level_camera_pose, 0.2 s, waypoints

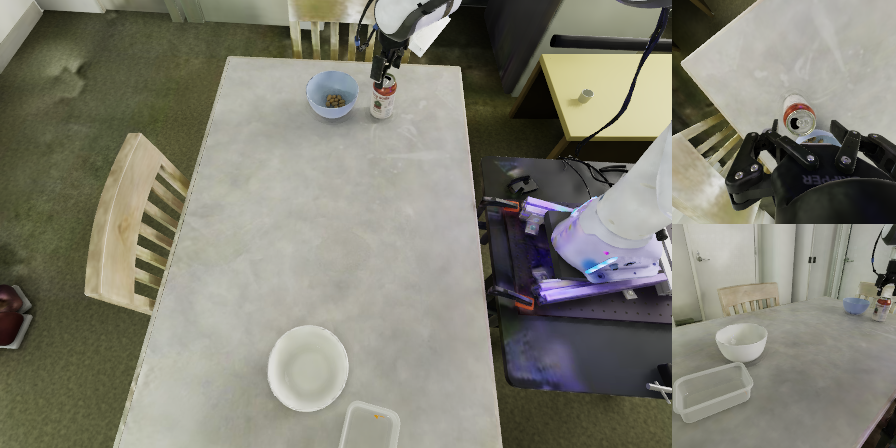R 133 718 803, 0 100 0, -55 0 -83, 88. Camera 852, 0 89 46, 100 0 0
R533680451500600500445500417088

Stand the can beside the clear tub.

R533691452500600500445500417088
